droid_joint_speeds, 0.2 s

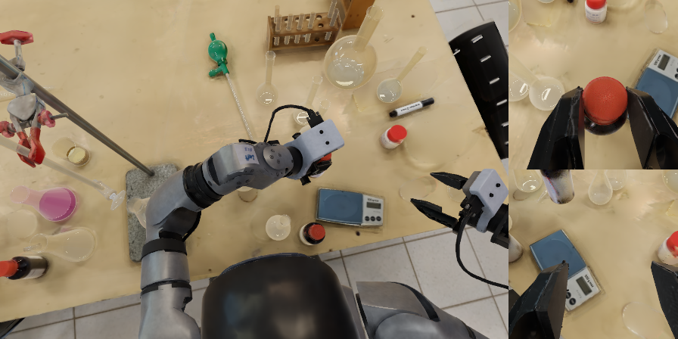R joints 56 -58 -58 -12 55 11 68, 150 -315 162, 66 50 -56, 60 -80 -1, 60. L joints -83 15 -44 -1 -77 72 11, 254 -149 153, 17 -75 -64, -97 -22 1, 30. Camera 103 17 691, 27 -5 -96, -20 -98 0

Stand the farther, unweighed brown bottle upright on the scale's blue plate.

[0.00, 0.00, 0.00, 0.00, 0.00, 0.00, 0.00, 0.25, -0.26, -0.17, -0.43, 0.14, 0.43, -0.34, -0.93, 1.00]
